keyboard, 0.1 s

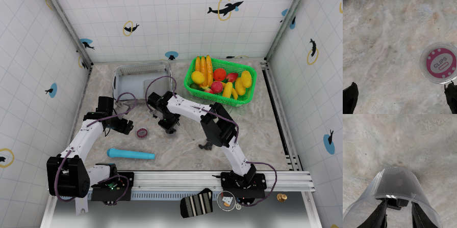R -54 918 436, 0 100 0, 59 0 81, 26. L -286 873 436, 17 91 36, 91 0 -42, 92. Camera 971, -5 87 49, 100 5 0

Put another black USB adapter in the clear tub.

-
